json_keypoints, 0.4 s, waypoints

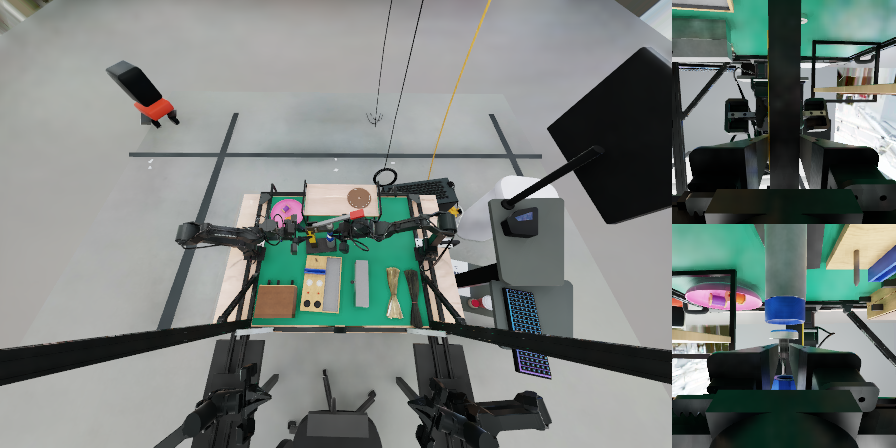R 50 43 158, 7 91 -42, -100 8 0, 10. L 39 144 190, 9 -98 -19, 100 9 0, 25. Camera -281 18 1024, 41 0 -91, 1 -100 0
{"right": {"points": [41.1, -65.6, 208.3, 64.5, 41.9, 158.3, 35.0, 44.2, 158.2]}, "left": {"points": [28.2, 261.2, 212.9, 61.6, 146.1, 190.1, 17.0, 141.8, 190.1]}}

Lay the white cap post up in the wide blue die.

{"right": {"points": [41.1, -65.6, 197.6, 59.4, 42.3, 147.4, 39.5, 43.8, 147.3]}, "left": {"points": [28.2, 261.3, 213.4, 55.3, 145.5, 190.4, 23.5, 142.5, 190.4]}}
